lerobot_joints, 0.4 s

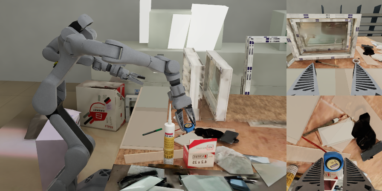R joints 49 -48 -117 -94 -6 -19 61, 640 -275 124, 32 -14 -94, 83 52 21, 64. L joints 129 -3 -8 -164 -5 16 -5, 340 257 207, 94 0 -35, 0 -100 -1, 119. Camera 544 -1768 840, -9 93 -34, 100 10 0
{"right_j1.pos": 49.3, "right_j2.pos": -48.2, "right_j3.pos": -117.1, "right_j4.pos": -94.5, "right_j5.pos": -6.3, "right_j6.pos": -19.3, "right_j7.pos": 61.0, "right_grip.pos": 53, "left_j1.pos": 128.9, "left_j2.pos": -2.8, "left_j3.pos": -7.8, "left_j4.pos": -164.2, "left_j5.pos": -5.3, "left_j6.pos": 15.8, "left_j7.pos": -4.8, "left_grip.pos": 99}

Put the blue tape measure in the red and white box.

{"right_j1.pos": 47.3, "right_j2.pos": -50.8, "right_j3.pos": -115.6, "right_j4.pos": -88.4, "right_j5.pos": -3.6, "right_j6.pos": -23.2, "right_j7.pos": 58.6, "right_grip.pos": 44, "left_j1.pos": 128.9, "left_j2.pos": -2.8, "left_j3.pos": -7.8, "left_j4.pos": -164.2, "left_j5.pos": -5.3, "left_j6.pos": 15.8, "left_j7.pos": -4.8, "left_grip.pos": 99}
